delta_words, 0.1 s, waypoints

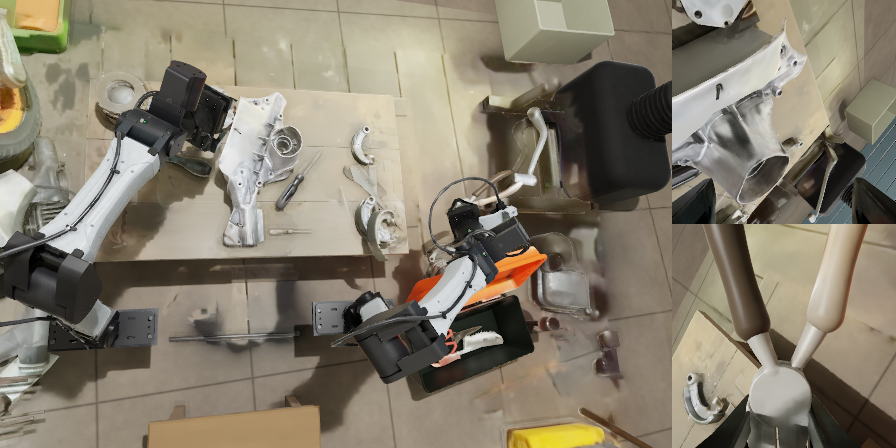R 517 863 239, 19 64 74, 55 56 -62, 26. L -27 821 386, 49 72 49, 27 -66 70, 67. Camera 1278, 24 95 20, 97 -24 0

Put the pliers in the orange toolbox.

R right 60 down 14 near 91 tipnear 15 cw 5 tipright 8 close 26 L left 42 down 27 away 1 tipnear 8 ccw 10 tipleft 18 close 6
